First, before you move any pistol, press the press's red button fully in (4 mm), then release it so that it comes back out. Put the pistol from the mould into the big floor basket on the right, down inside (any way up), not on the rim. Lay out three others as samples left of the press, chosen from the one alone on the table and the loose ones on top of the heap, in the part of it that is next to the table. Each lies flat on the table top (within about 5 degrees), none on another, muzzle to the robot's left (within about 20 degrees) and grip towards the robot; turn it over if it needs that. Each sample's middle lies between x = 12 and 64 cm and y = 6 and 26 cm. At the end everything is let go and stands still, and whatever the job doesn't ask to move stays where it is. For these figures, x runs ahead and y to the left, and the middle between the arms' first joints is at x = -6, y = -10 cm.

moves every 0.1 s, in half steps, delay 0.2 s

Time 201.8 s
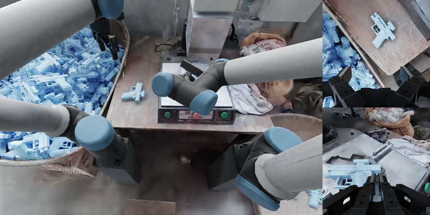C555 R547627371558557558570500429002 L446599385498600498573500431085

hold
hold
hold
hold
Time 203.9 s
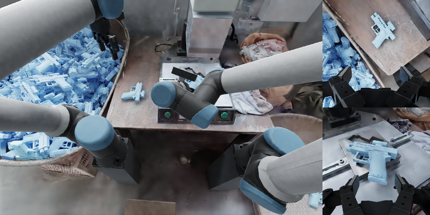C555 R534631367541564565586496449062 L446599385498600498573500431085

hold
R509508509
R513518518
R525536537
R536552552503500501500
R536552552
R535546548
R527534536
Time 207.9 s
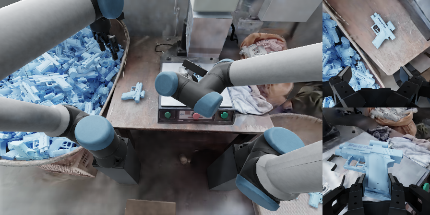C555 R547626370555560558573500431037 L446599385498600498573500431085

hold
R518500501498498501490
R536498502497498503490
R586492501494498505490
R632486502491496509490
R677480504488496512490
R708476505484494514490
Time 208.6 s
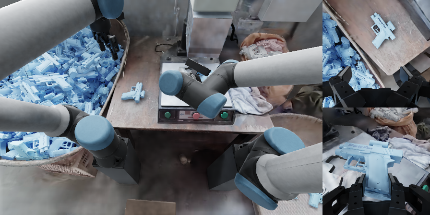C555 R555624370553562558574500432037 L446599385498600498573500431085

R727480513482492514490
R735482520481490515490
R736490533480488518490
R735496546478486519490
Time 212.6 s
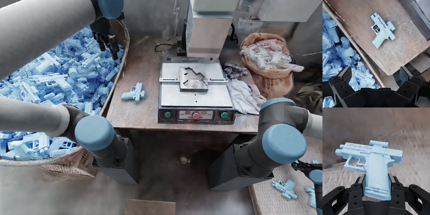C555 R732770321500564577600500499037 L446599385498600498573500431085

R494594496
R495558498
R493532499
R493518499
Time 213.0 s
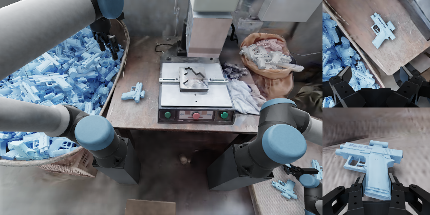C555 R733785320499564577600500500037 L446599385498600498573500431085

R493510499
R494508501
R496506500
R496504500
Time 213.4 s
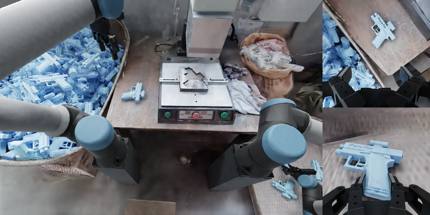C555 R732787320499564577600501500037 L446599385498600498573500431085

hold
hold
hold
hold
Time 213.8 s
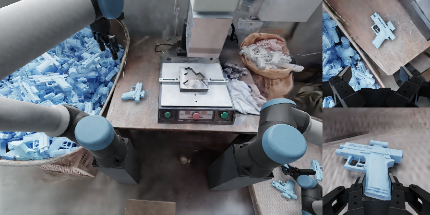C555 R732788320499564577600501500037 L446599385498600498573500431085

hold
R501498502500500500525 L503514501500504500477
R501498502500500500525 L503528501500510500477
R501498502500500500525 L507570501500522500477
R503498501500500500525 L510606502501534497490
R501482497500500500524 L515646504501546497485
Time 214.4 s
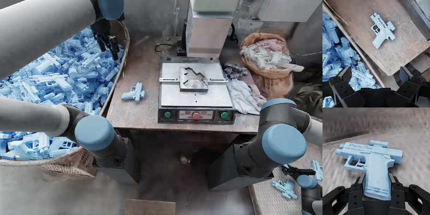C555 R732788320499564577600501500038 L446601385498600498571500430077

R502468495500500500510 L517672503501556497500
R501424487500500500523 L520690504501562497500
R502386479500500500523 L521700502501564497500
R502346471500500500523 L519696503501564497500
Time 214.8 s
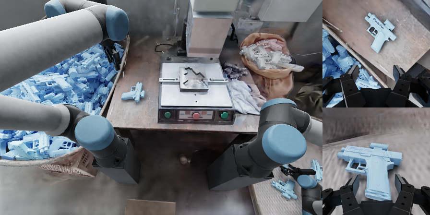C555 R732786320499564577600501500062 L448618386499600499556500417062

R502320466500500500523 L518690501501562497500
R501310462500500500513 L515656500499550498500
R501308462 L510624498499540498500
R500338470 L507582497500526500500
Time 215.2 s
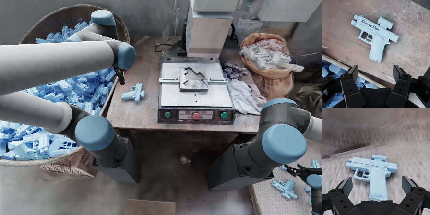C555 R732767316499563577600502500085 L450641387500600500533500406062

R499370474 L503550497500516500500
R499412483 L503528497500508500500
R499446487 L501514497
R500470491 L501508497
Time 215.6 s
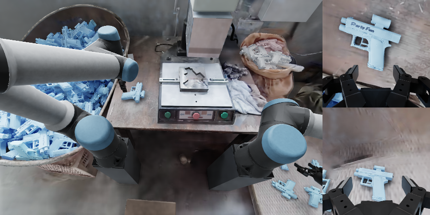C555 R732748313499563577600502500085 L451651387500600500523500403062

R502486495 L499506498
R502492495 L499504498
R503496497
R503496497
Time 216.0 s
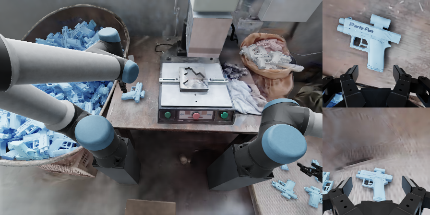C555 R731745313499563577600502500085 L451651387500600500522500402062

hold
hold
hold
hold
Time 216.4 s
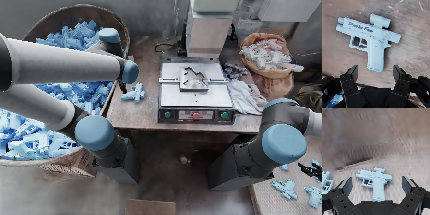C555 R732745312499564577600502500085 L451652387500600500522500402062

hold
L500514500
L500528500
L502562499
L502592499
L502596499
L502590499
L500570500
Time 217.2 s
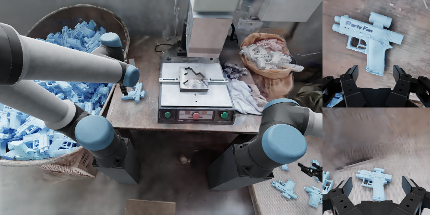C555 R732745312499564577600502500085 L451659387500600500522500402062

L500554500
L500534500
L500520500
L500512500
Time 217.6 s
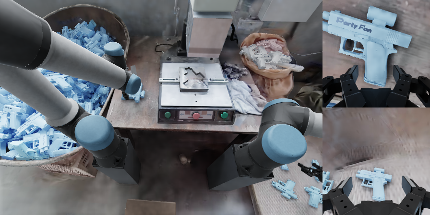C555 R732745312499564577600502500085 L451668387500600500522500402062

L500506500
L500504500500500500460
L500504500500500500460
L500502500500500500460
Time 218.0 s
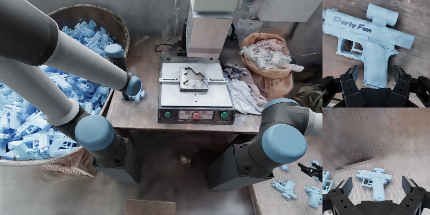C555 R732745312499564577600502500085 L451669387500600500522500402062

hold
L500500500500500500460
L500498500500500500460
L499498498500500500463
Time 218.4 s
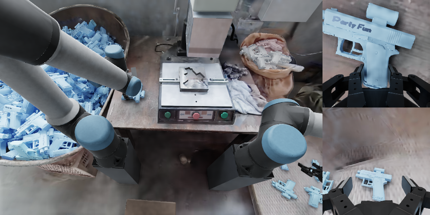C555 R732745312499564577600501500085 L451669387500600500522500402037

L499500498500500500463
L499482498500500500463
L500466500
L510436507500482500490
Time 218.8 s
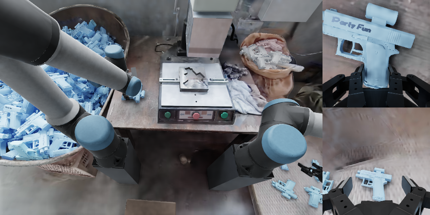C555 R732745312499563577600502500085 L451669387500600500522500402037

L521410517500464500490
L538420531500432500490
L552440543500406500490
L564462550500386500490
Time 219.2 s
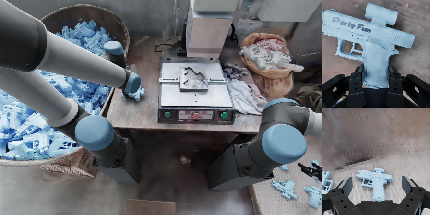C555 R732745312499563577600502500085 L452662387500600500531500405037

L570478554501374502490
L574488557501368502490
L574494559501364502490
L574498559501364502490
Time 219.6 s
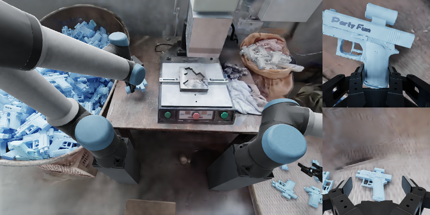C555 R732745312499563577600502500085 L460658393499600499576500435037

L574498559501364502490
L574510557501368502490
L571520556501374502490
L555542544500404500490
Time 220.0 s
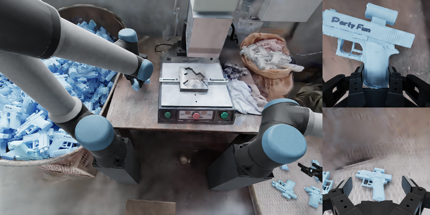C555 R732745312499563577600502500085 L468658399499600499598501480037

L538562531500434500490
L524562520502462499490
L514554511502482499490
L510536507502492499490
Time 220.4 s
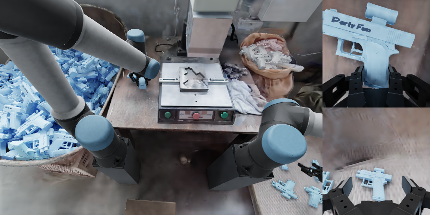C555 R732745312499563577600502500085 L474663404499600498598501518037

L506522504
L503512503
L503506501
L501504502500500500525
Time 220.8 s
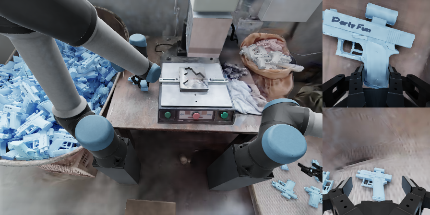C555 R732745312499563577600502500085 L475668404500600499598501521037

L500504500500500500525
L500502500500500500525
L500502500500500500525
L500500500500500500525
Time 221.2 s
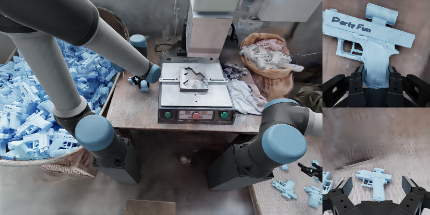C555 R732745312499563577600502500085 L475668405500600499598501521044

L500500500500500500511
hold
hold
L500484500
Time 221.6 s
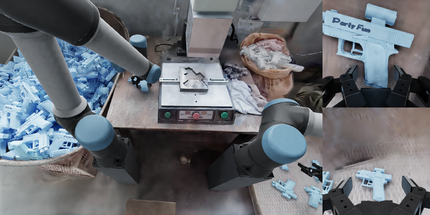C555 R732745312499563577600502500085 L475668405500600499598501521061

L500468500
L496422500
L491380500500502500500
L456354495497510503516
L423340490495520504516
L380354481493530508516
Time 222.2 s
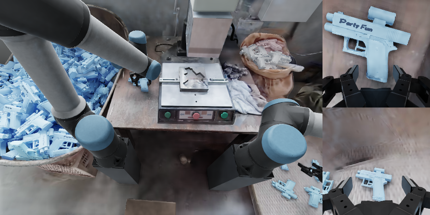C555 R732745312499563577600502500085 L473657404499600498598502520061

L346374475491538509516
L322392470489544509509
L308404467487546510500
L301412466487548510500
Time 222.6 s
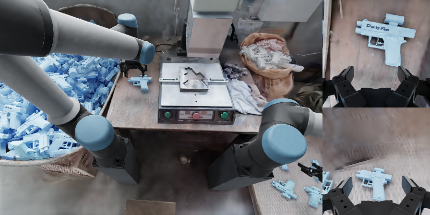C555 R732745312499563577600502500085 L459643402495600495600505508077

L298416465486550513500
L296422464486550513500
L293426463486552513500
L289432465486554513500
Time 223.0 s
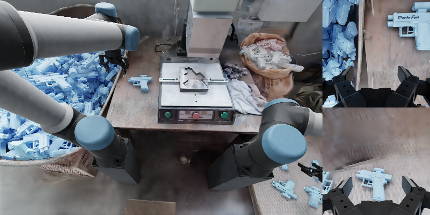C555 R732745312499563577600502500085 L435634398489599490599510487078

L288438466484556514500
L286448467484558514500
L284456467484558514500
L282466468482560514500
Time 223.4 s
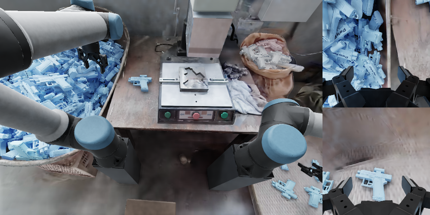C555 R732745312499563577600502500085 L407626393479597487591514461078

L280474469483562516500
L288482472483562516500
L293486474483560516500
L328490478486550513500
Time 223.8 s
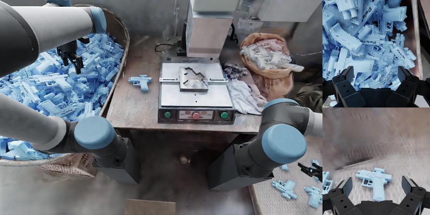C555 R732745312499563577600502500085 L384623390471595487579516441078

L363492482488540512500
L407494489493526508500
L445494494495516504500
L469494499499508503500
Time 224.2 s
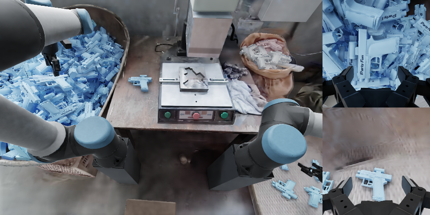C555 R732745312499563577600502500085 L364623387464592488565516425078

L485494500
L492496501
L495496502
L497496503
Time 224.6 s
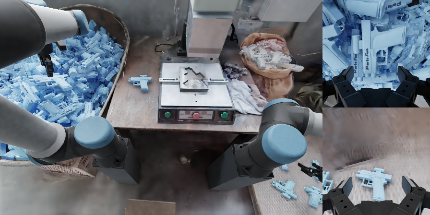C555 R732745312499563577600502500085 L361623386462592488562515423078

L499496503
hold
hold
hold
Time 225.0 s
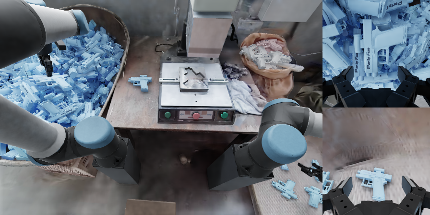C555 R732745312499563577600502500085 L361622387462592489562516423078

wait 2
L494516496
L489530494
L475562489
L466592482497500499500
L463596481
L466592482
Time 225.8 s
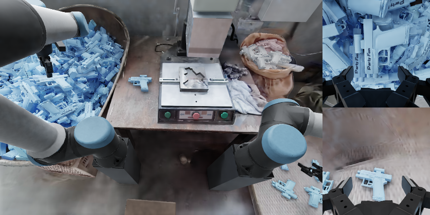C555 R732745312499563577600502500085 L359626387462592489562516423078

L474574485
L479558487
L487540490
L492526493
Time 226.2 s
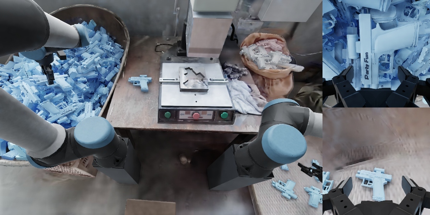C555 R732745312499563577600502500085 L355636385462592488562516423078

L497516493
L499510494
L499508494498500501460
L500506496500500500460
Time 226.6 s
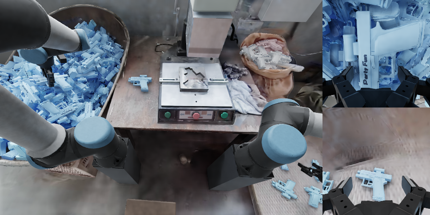C555 R732745312499563577600502500085 L354639384462592488562515423078

L501504497500500500460
hold
L500498500500500500460
L501498502500500500460
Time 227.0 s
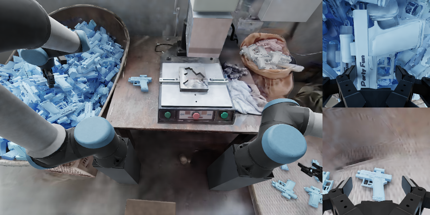C555 R732745312499563577600502500085 L354639384462592488562515423060

L501498502500500500460
L500480500500500500460
L499462498
L498432496
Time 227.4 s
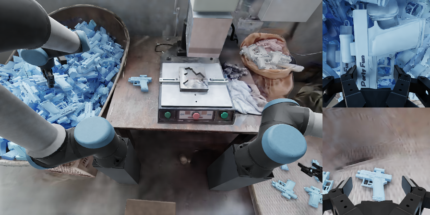C555 R732745312499563577600502500085 L354639384462592488562515423060

L500406496
L529388496500508496490
L559376495500516491490
L614404495499530483490
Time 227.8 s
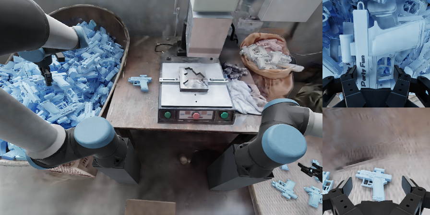C555 R732745312499563577600502500085 L354632383463592487562514423060

L660436494498542477490
L694468492499550472490
L716492489500556470490
L726514487500556470490
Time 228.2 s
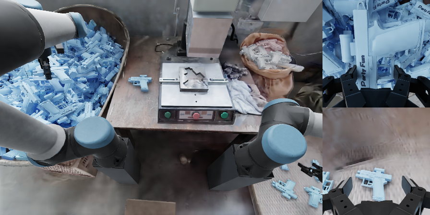C555 R732745312499563577600502500085 L368623382468594491552510415060

L730528485498554470490
L728544486499552472490
L725556485497548473490
L721570485498544475490
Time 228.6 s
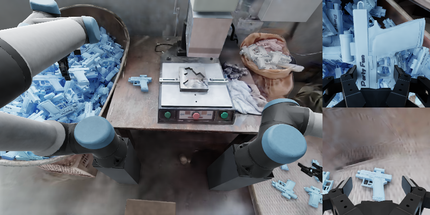C555 R732745312499563577600502500085 L395625381479598496532504405060

L717582486498540477490
L715590485499538478490
L713596486498536481490
L708602486498534481490
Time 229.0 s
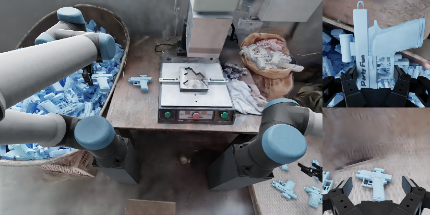C555 R732745312499563577600502500085 L425636380489599498513500401060

L706606487498532481490
L679616488499528483490
L650622488499522487490
L603622491500516491490
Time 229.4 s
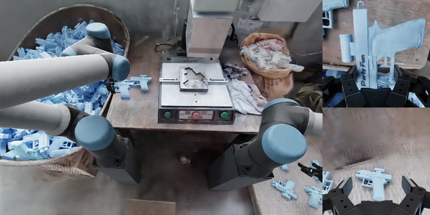C555 R732745312499563577600502500085 L446647379496600499501499400060

L565618493499510494490
L535594495500506496490
L518572496
L508544499
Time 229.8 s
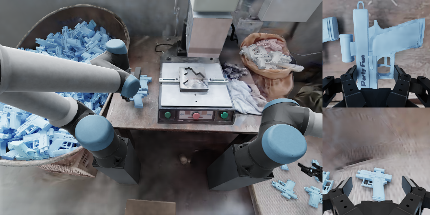C555 R732745312499563577600502500085 L458662378499600499494499400060

L506524499
L504512500
L504504500
L504502500500500500518
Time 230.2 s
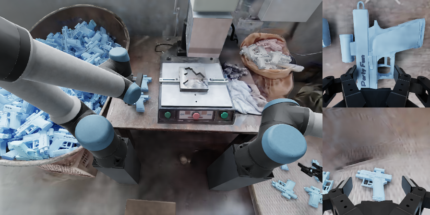C555 R732745312499563577600502500085 L458667378500600499494499400060

L504500500500500500518
L503500501500500500518
L503498501500500500518
L503498501500500500518
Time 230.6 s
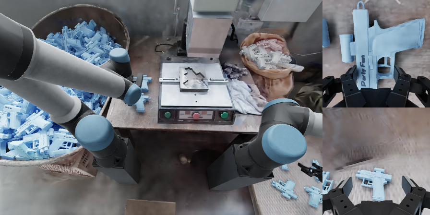C555 R732745312499563577600502500085 L459668377500600499494499400067

L501498502500500500505
hold
hold
hold
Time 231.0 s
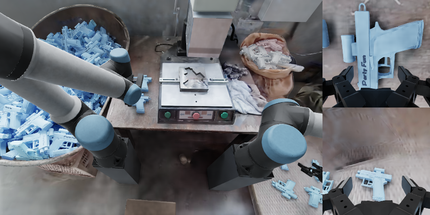C555 R732745312499563577600502500085 L459668377500600499493499400078

L501482502
L501468502
L498422505
L493384510503502501500
L473356534508508503484
L451340557511516506484
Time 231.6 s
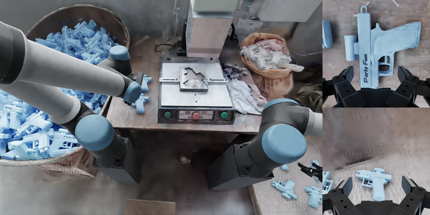C555 R732745312499563577600502500085 L459662378500600499493499400078

L424350589518524507484
L401364612524532509490
L386380632527536512492
L376390643530538513500
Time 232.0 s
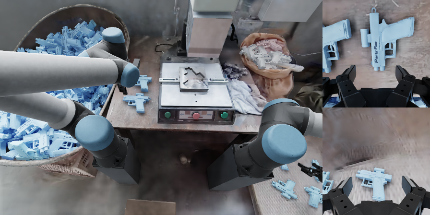C555 R732745312499563577600502500085 L453644386498600504486504401062

L370402650531540515500
L365410654533540514500
L360422657533542514500
L356434658533542514500
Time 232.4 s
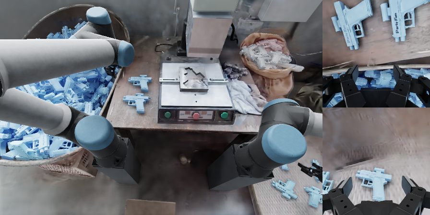C555 R732745312499563577600502500085 L439631403495598517470515406062

L352448658531542515500
L348460660531540515500
L345474659530540513500
L344486660530538513500
